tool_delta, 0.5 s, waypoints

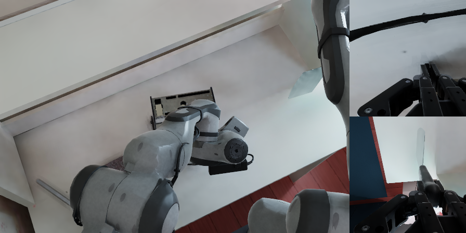R 416 779 518, 7 100 2, -31 0 95, 19. L 142 1234 449, -7 89 44, -99 -1 -14, 9. Camera 1256, 0 92 39, 100 0 0

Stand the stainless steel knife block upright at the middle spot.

R500500500500500500481 L516468492495499489491
